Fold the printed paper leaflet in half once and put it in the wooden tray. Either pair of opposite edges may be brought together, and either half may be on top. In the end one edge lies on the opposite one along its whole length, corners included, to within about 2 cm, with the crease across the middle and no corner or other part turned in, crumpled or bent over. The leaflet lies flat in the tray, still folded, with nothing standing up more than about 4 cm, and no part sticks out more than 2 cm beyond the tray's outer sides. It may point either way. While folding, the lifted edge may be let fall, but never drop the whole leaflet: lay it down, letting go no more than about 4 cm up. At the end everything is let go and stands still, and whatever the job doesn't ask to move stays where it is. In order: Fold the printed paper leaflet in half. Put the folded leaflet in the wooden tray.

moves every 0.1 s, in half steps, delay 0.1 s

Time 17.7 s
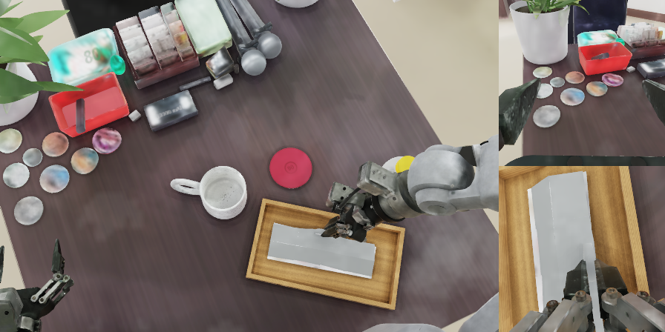C573 R538753292452587487522526594009e638621294 L413709284489529595599497512088e461717136

hold
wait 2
R502504501499500502522
R502504501499500502522
R504466506500500500518
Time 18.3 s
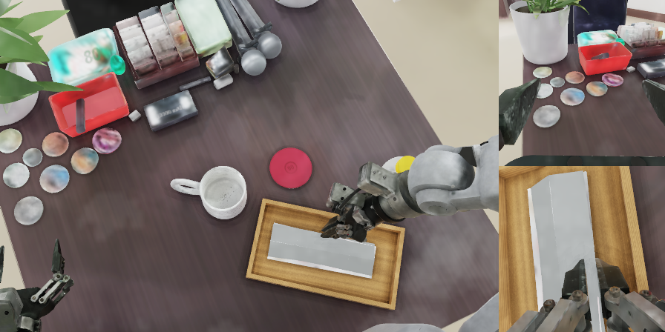C573 R538753292451586487521526594018e638620293 L413709284489529595599497512088e461717136

R504426508500500500506
R491398520
R487392527
R490432524e485442462
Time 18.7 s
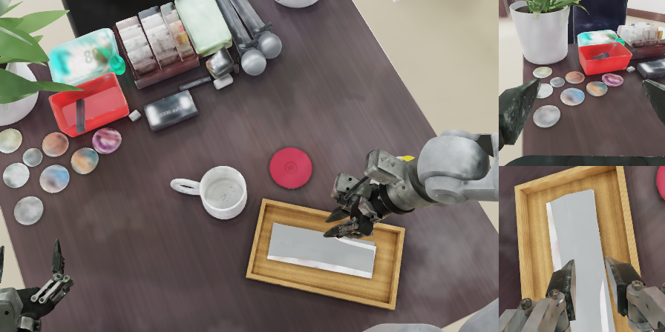C573 R538739293451586485521528594029e639613285 L413709284489529595599497512088e461717136

R496476513e485470487
R503498503
hold
hold
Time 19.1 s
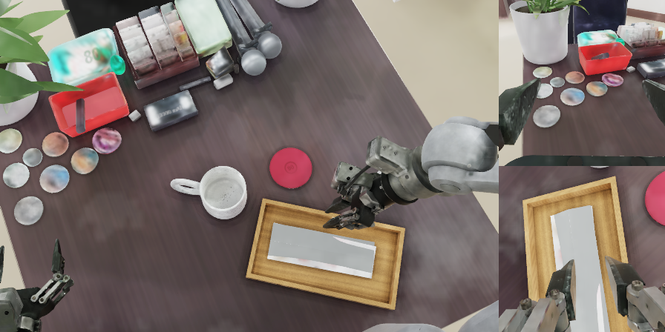C573 R537733295451586487521526594029e637606281 L413709284489529595599497512088e461717136

hold
hold
hold
hold
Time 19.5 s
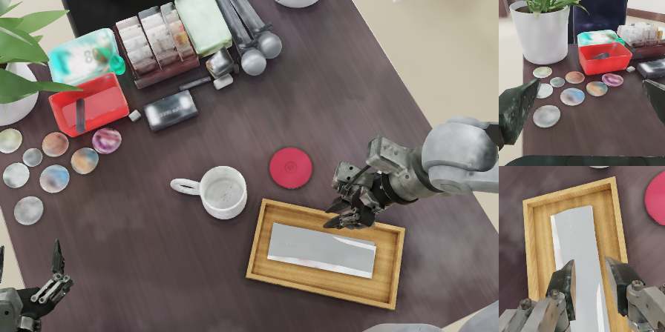C573 R537733296451586487521526594029e637606281 L413709284489529595599497512088e461717136

hold
hold
hold
hold
